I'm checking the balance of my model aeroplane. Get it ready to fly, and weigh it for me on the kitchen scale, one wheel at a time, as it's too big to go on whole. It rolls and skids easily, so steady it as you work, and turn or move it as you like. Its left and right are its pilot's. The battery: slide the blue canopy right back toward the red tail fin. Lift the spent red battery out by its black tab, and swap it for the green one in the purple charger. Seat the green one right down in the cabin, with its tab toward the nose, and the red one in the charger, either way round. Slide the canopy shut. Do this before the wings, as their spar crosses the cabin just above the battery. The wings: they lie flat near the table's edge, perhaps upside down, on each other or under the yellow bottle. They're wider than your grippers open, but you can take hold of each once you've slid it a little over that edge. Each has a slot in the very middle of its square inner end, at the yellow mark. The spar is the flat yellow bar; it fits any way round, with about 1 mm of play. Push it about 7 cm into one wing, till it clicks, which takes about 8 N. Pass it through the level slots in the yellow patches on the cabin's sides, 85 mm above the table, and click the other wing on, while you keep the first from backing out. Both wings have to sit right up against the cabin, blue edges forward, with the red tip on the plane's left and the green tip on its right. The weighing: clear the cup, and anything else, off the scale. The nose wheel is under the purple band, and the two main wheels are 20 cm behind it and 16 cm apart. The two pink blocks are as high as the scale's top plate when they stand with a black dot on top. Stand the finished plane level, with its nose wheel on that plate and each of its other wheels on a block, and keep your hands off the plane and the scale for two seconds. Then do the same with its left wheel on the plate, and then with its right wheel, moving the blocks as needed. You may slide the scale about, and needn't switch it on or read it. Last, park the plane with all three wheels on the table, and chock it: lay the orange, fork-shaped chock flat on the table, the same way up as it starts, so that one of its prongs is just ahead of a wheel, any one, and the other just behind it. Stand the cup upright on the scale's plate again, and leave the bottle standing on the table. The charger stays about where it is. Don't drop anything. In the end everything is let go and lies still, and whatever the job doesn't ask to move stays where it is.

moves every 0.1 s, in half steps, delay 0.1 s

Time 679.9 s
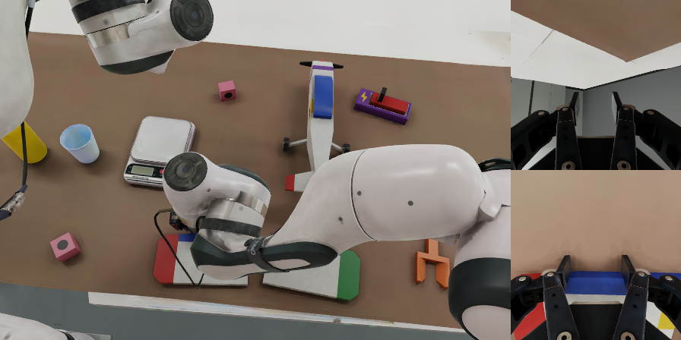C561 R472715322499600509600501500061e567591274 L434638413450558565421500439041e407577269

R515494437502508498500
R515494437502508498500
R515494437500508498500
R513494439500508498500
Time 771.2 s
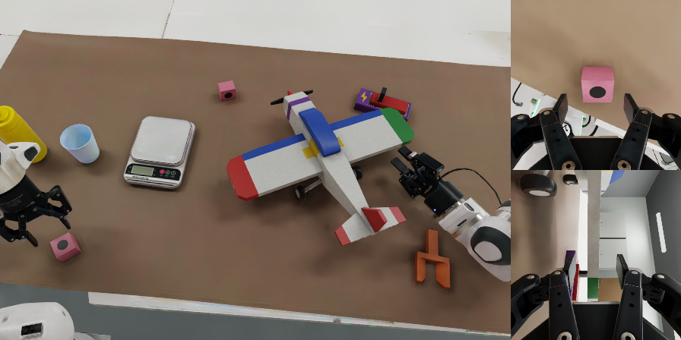C561 R587693367442500582500400500050e607582272 L391700314519594472583500556069e405579231

hold
hold
hold
hold
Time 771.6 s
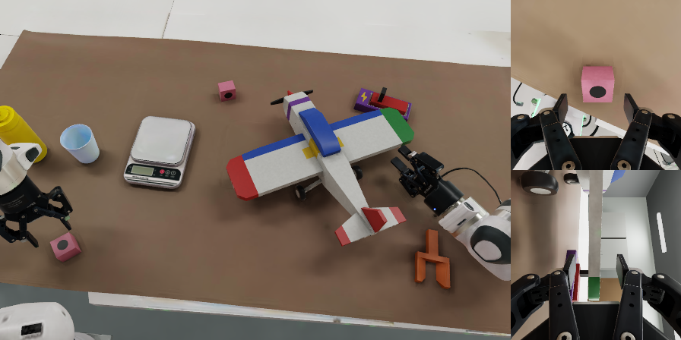C561 R587694368442501582500400500050e607582273 L391700314519594472583500556069e405579231

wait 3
L506522496
L511542489
L515558485
L517566483
L519560486
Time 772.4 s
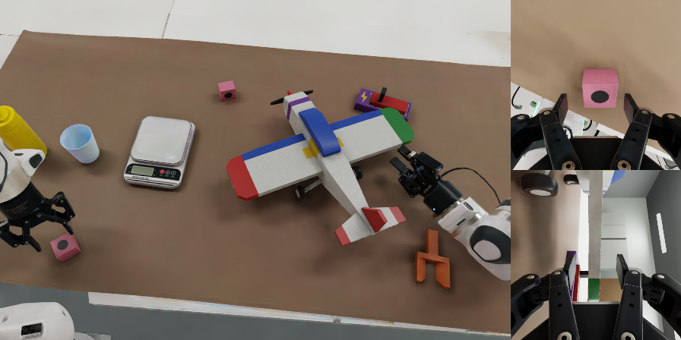C561 R587694368442500581500400500050e607582273 L391706311517595472583501555069e405579232

L519550490
L520532498
L520518504
L519510509
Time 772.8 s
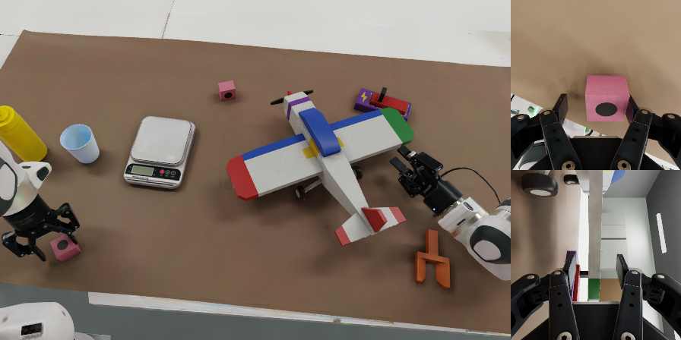C561 R587694368442500581500400500050e607582273 L391711309516594472583502556069e405578234

L519506509
L517506509
L513504507
L506502506500502498460
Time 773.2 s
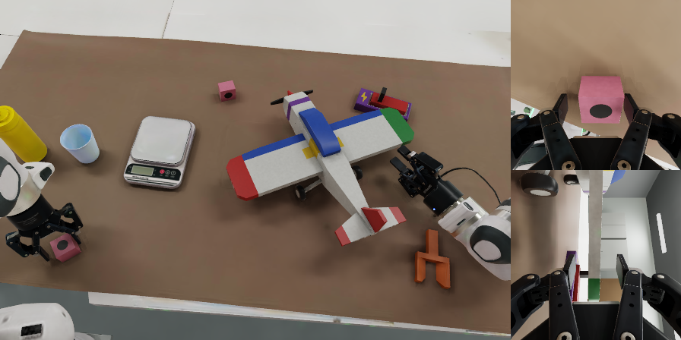C561 R587694368442500581500400500050e607582273 L393712310518594472583501556069e404578235

L502498504500502498460
L500496504500502498460
L498496504500502498460
L498496504500500498460
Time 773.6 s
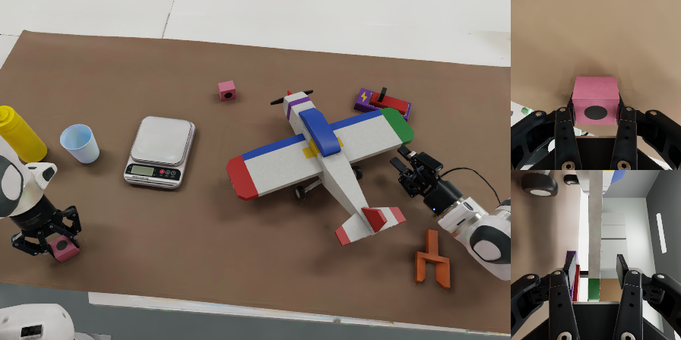C561 R587694368442500581500400500050e607582273 L394713310518594472583501555045e404578236

L498496502500500498460
L498496500500500500460
hold
hold
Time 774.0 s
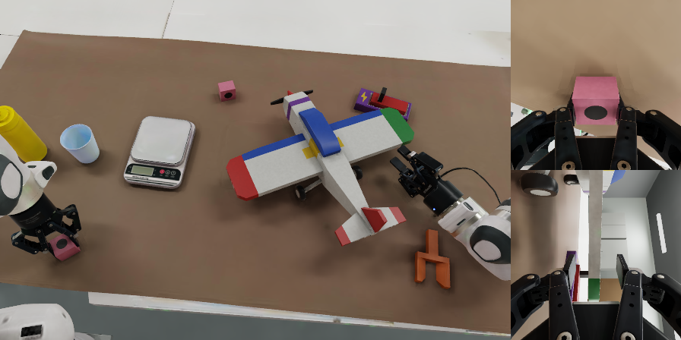C561 R587694368442500581500400500050e607582273 L394712310519594472583500555045e404578236

hold
hold
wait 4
L498474500
L500448500
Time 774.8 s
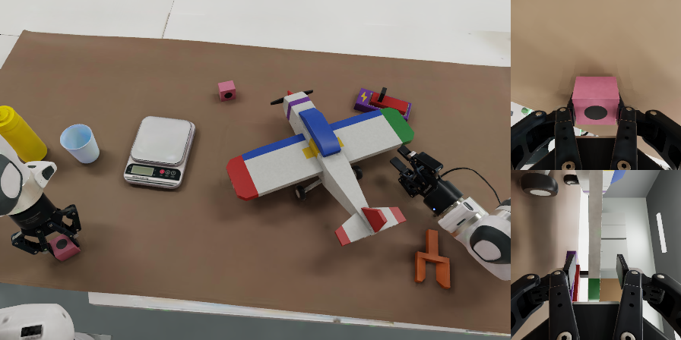C561 R587694368442500581500400500050e607582273 L394712310519594471583500555045e404578235

L519432519
L537426537
L576426570504500504490
L614430594502502504490
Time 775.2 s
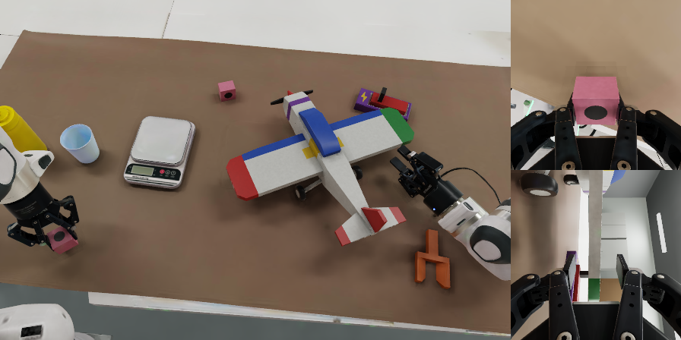C561 R587694368442500581500400500050e607582273 L397702315520594471584499554045e404578234

L639440614
L652454627496504504490
L655472634494504502490
L657488638492506501490
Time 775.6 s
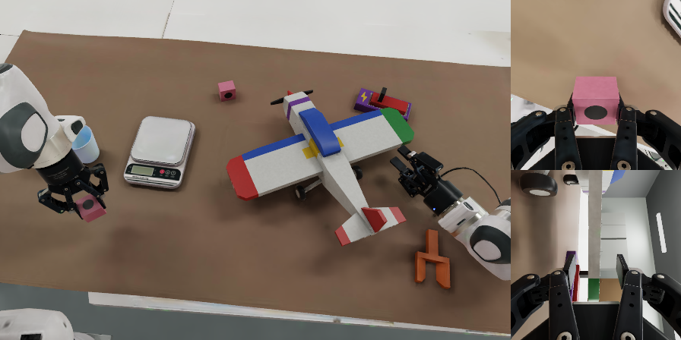C561 R587693368442500581500400500050e607582273 L417692331517595474586498551045e404577241

L657502642490504501490
L660512646492504501490
L662522650492504501490
L662528650494504500490
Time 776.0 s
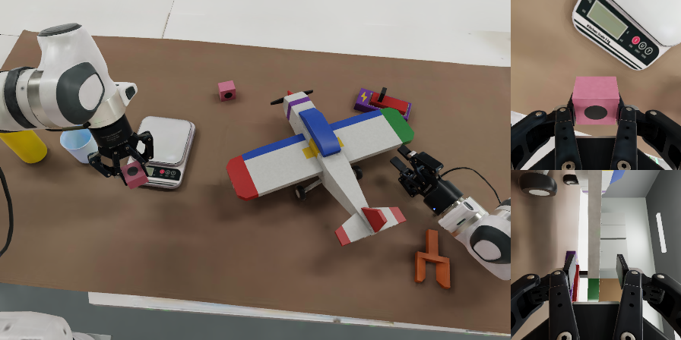C561 R587693368442500581500400500050e607582273 L439689350516594471588499547045e405577263

L658540652496504502490
L654548653496506504490
L650560651498504506490
L648568649498504506490
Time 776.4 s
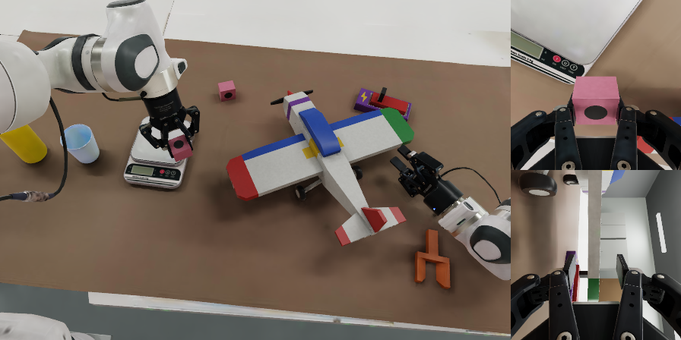C561 R587693368442500581500400500050e607582273 L462693370517594470590498543045e408584287

L631572632498502506490
L615572615496502506490
L587562592496500506490
L564552573
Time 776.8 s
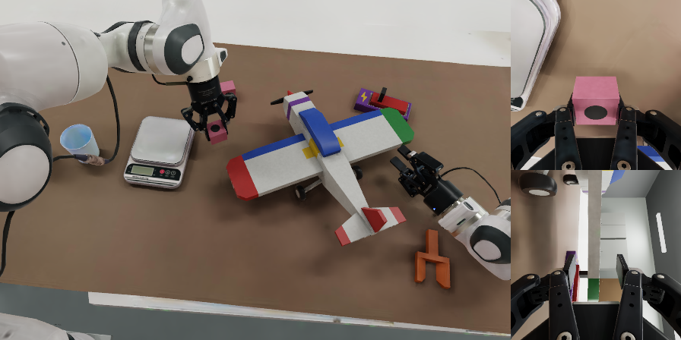C561 R587693368442500581500400500050e607582273 L480702385516593468591498541045e414597307

L538534549500498506490
L518520531502496506490
L505508518503496508490
L499504510503496508490
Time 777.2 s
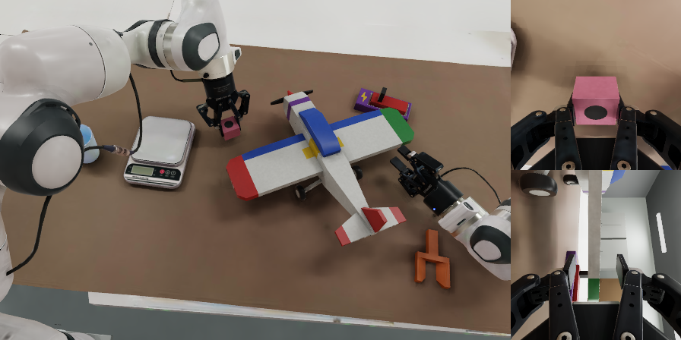C561 R587693368442500581500400500050e607582273 L485706391517593467591498541045e417604314

L499504508503498508490
L498506506503498508490
L500508504502498506490
L502508504
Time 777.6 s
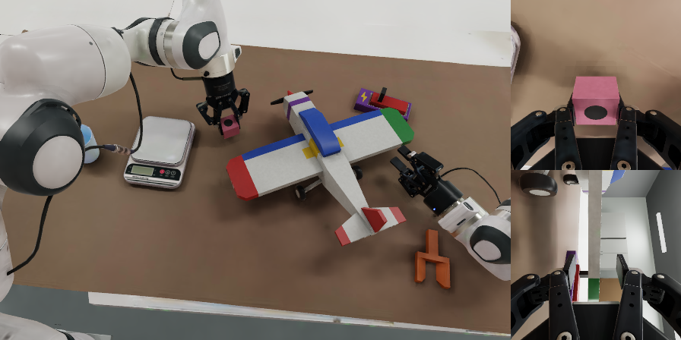C561 R587693368442500582500400500050e607582273 L484705391515594468591500541045e417604314

L502506504
L502506504
L500504504
hold
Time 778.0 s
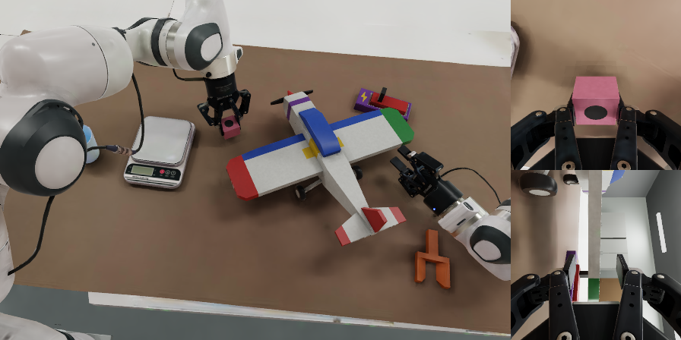C561 R587693368442500582500400500050e607582273 L485706391514594468591501542045e418605314

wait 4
L506508498
L510518495
L510524493
L508528493
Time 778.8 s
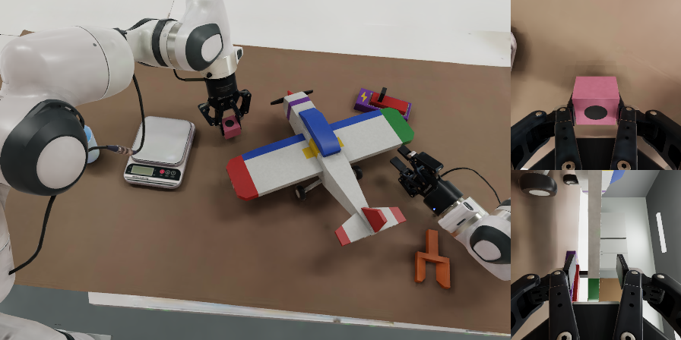C561 R587693368442500582500400500050e607582273 L485707392514594469591500542045e418606315

L504530494
L500528494
L498520494
L496512494
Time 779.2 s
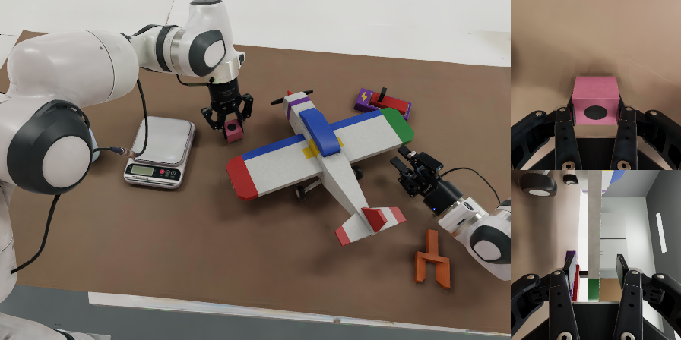C561 R587693368442500582500400500050e607582273 L486711392514594469591500542045e419607316

L496506494
L496502494
L496502494
L495502492
L496500494500500500524
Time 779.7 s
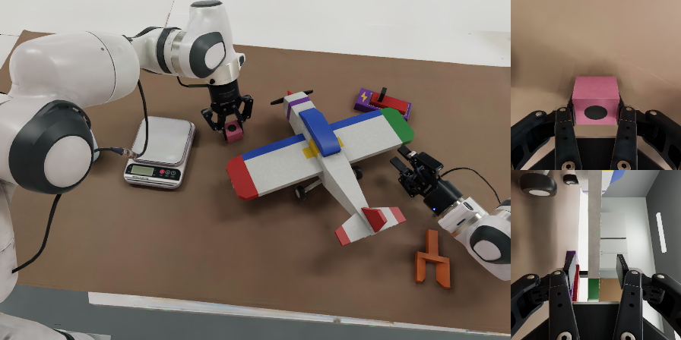C561 R587693368442500582500400500050e607582273 L486712392514594469591500542045e419607316

L496500494500500500524
L496500494500500500524
L496498494500500500516
L496494496
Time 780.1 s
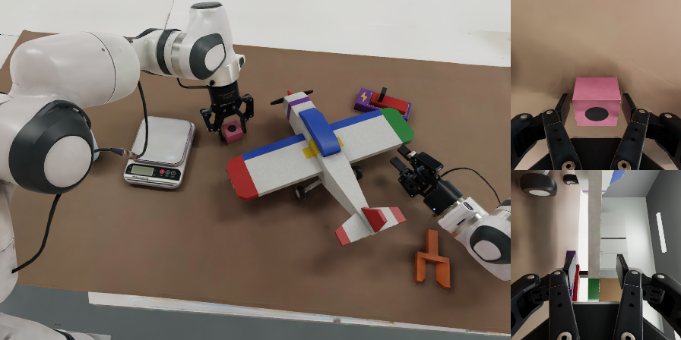C561 R587693368442500582500400500050e607582273 L486713391514594469591500542069e419607316

L498492498
L498492500
L500496500
hold
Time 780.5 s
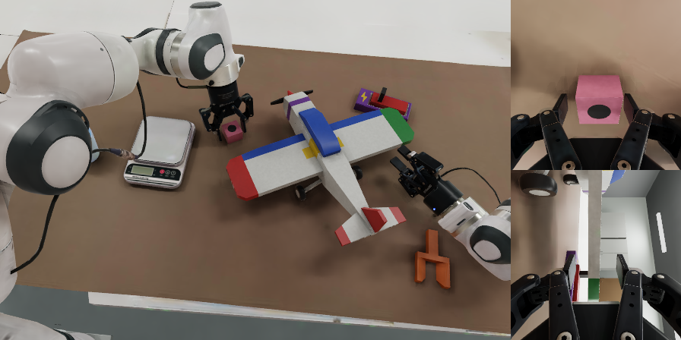C561 R587693368442500582500400500050e607582273 L486712391514594469591500542069e418606315

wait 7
L499476508
L495452516
L492430525
L490414529500500500500
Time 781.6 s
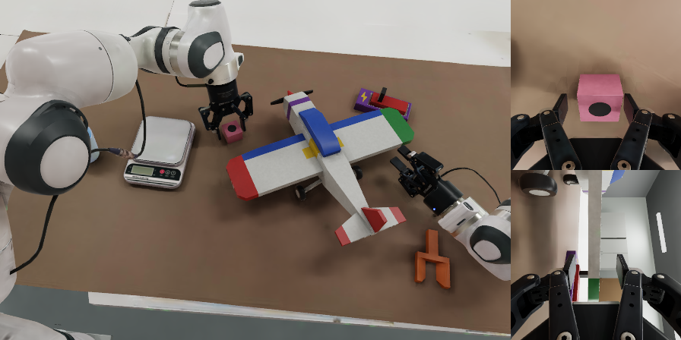C561 R587693368442500582500400500050e607582273 L485709392514594469591500542069e418606315

L491432537507498512500
L495458540512496521500
L496484546527492540500
L500498548540488555500
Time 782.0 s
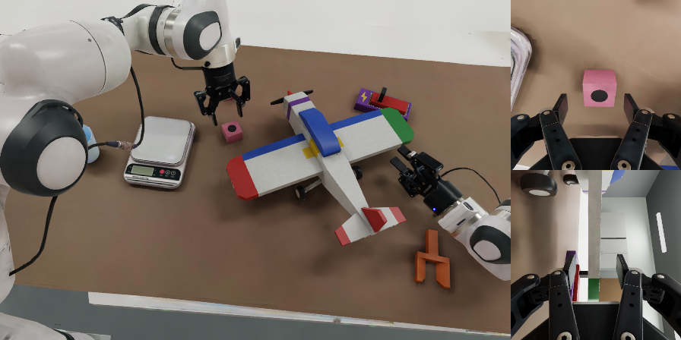C561 R587693368442500582500400500050e607582273 L482701397508596475590504543069e420605313

L506500552557488560500
L510498553569492561500
L506494552576500552500
L498494546582506546500
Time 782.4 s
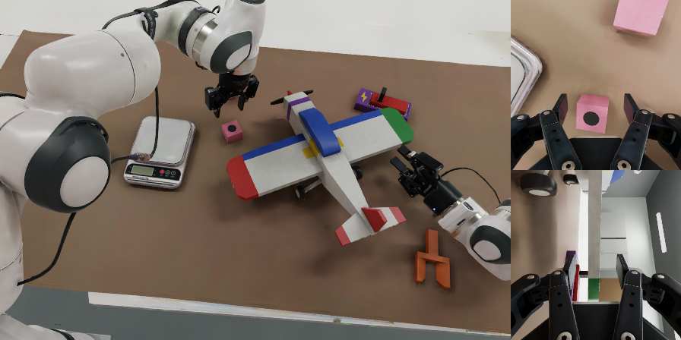C561 R587693368442500582500400500050e607582273 L484702406478597505585517550069e428604309

L489492543583518532500
L485492539580526522500
L483490533569534511500
L484490529558540502500
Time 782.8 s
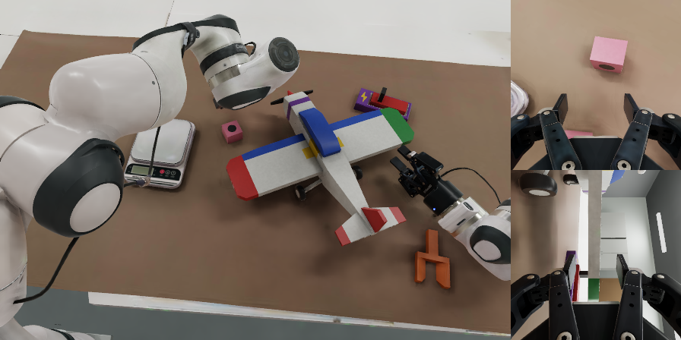C561 R587693368442500582500400500050e607582273 L484702415468582548589509545069e433601303

L486490527540536497500
L490492525528530496500
L493490515516516497500
L500490506510508499500
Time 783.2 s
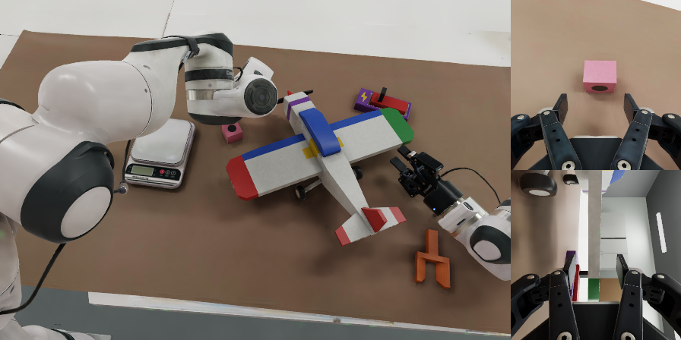C561 R587693368442500582500400500050e607582273 L482702420479573565595501530069e431598300

L506490498506504500500
L510488495506502500500
L508488495
L508490495
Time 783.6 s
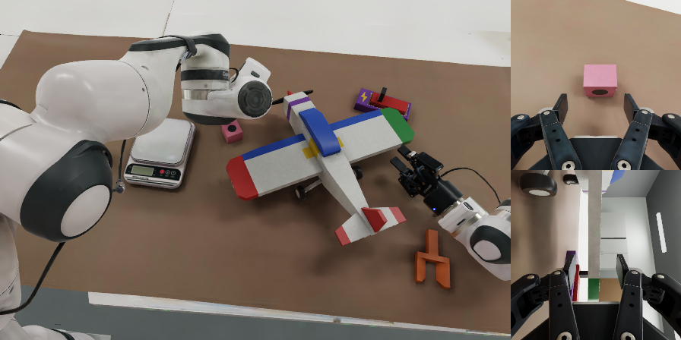C561 R587693368442500582500400500050e607582273 L482702421479572566596501529069e431597300

L506492496
L502494496
L498496498
L496498500
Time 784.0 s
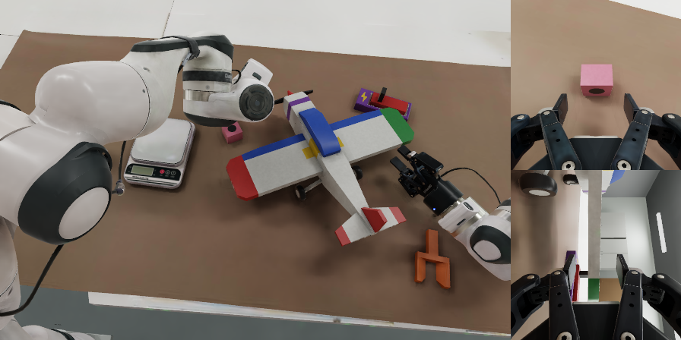C561 R587693368442500582500400500050e607582273 L483701420480571568596500528069e431597299

hold
hold
hold
hold
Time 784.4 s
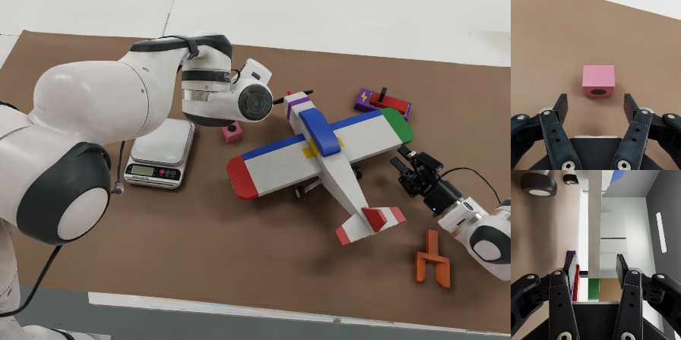C561 R587693368442500582500400500050e607582273 L482701420480571568596500529069e431597299

hold
L497518516
L492534533
L490550547
L490562557
L497558560
L503550562
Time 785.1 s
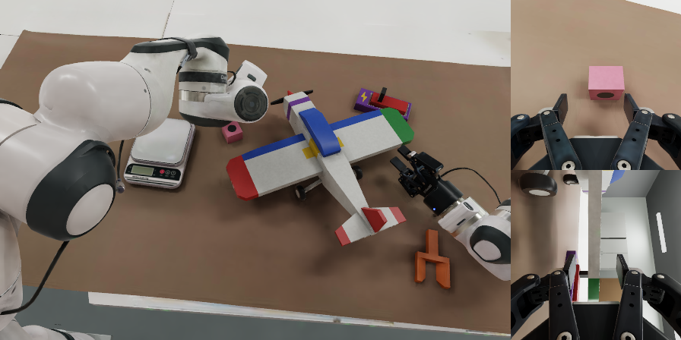C561 R587693368442500582500400500050e607582273 L479706423479571567596501529069e431599302

L510534551
L513522541
L513514533
L512510529
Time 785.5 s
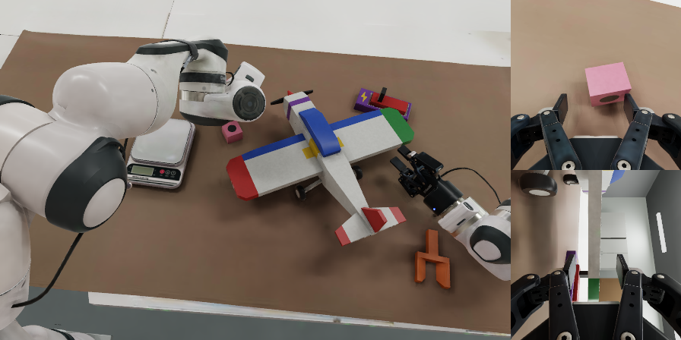C561 R587693368442500582500400500050e607582273 L478710426479571567596501529069e433602305

L510508527
L510510525
L510510523500502498460
L507510517500502498460
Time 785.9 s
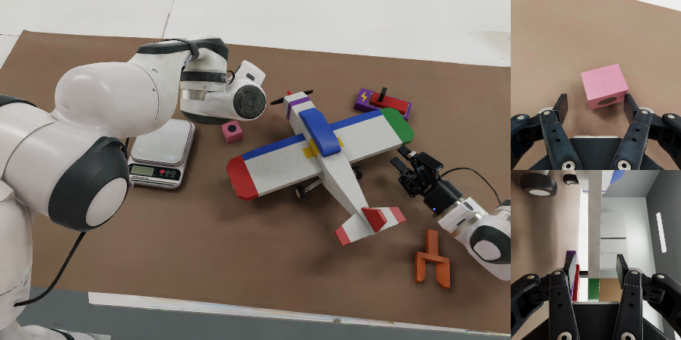C561 R587693368442500582500400500050e607582273 L479710428479571568596500529067e433603305

L505508510500500500460
L502504502500500500460
L502502496498500502460
L500502494498500502460
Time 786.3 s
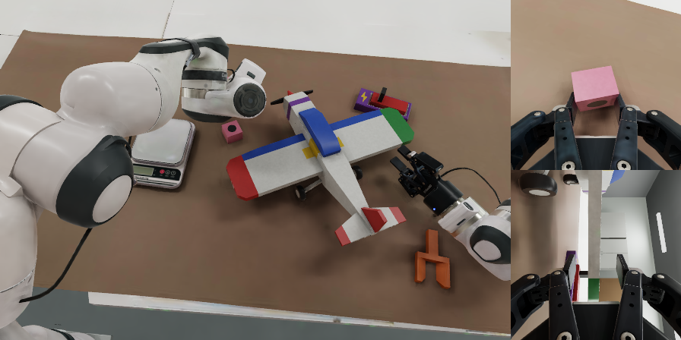C561 R587693368442500582500400500050e607582273 L480710430480570568596499529046e433605307

L500502494498500502460
L500502494
L500502494
L500502494
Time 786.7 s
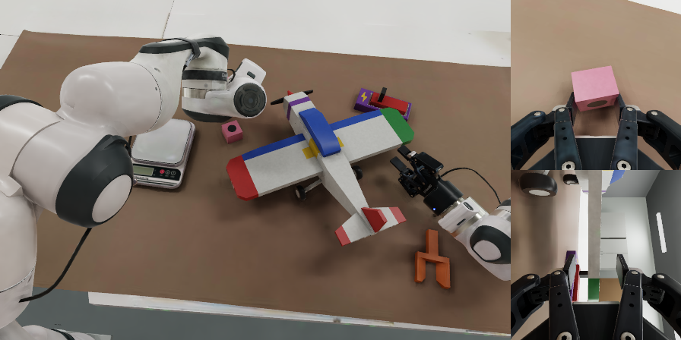C561 R587693368442500582500400500050e607582273 L480710430480570568596499529046e433605307

L500502494
L498502494
L498502494
L498502494
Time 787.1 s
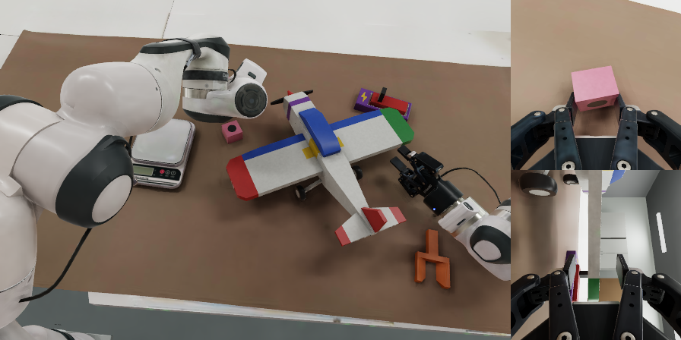C561 R587693368442500582500400500050e607582273 L480710430480570568596500528046e433604307

L498502494
L498502494
L498502494
L498502494
L498502494
L498502494
L498502494
L498502494
L498502494
L498502494
L498478494
L498454494
L488434477494500498490
L479414464492498495490
L445402440479496490490
L414398420469496486490
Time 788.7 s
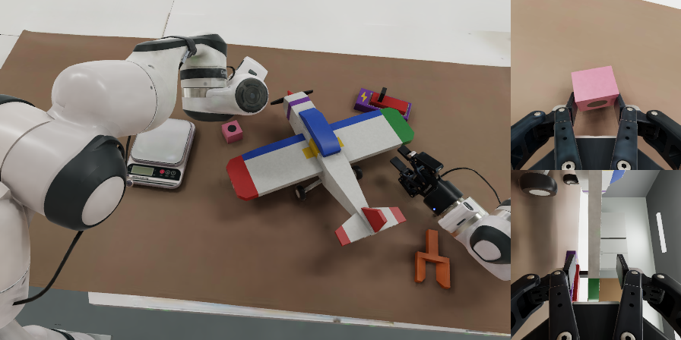C561 R587693368442500582500400500050e607582273 L479706425480575563596502529046e429599303

L378406401452494480490
L357414391442494476490
L359426385432494473490
L373438383430494471490
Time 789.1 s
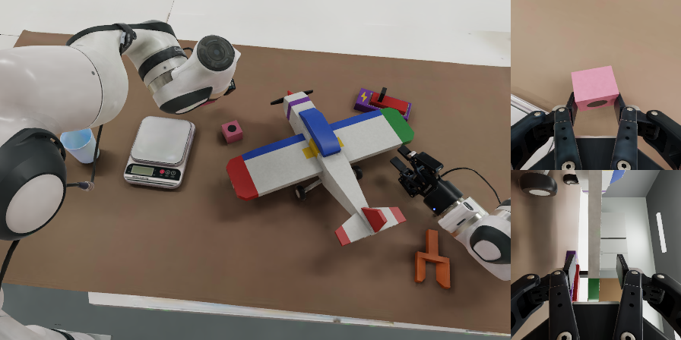C561 R587693368442500582500400500050e607582273 L461697409486593535595502532046e417589294

L413450386429492469490
L446462392431492467490
L488474395431492467490
L514482401431490467490
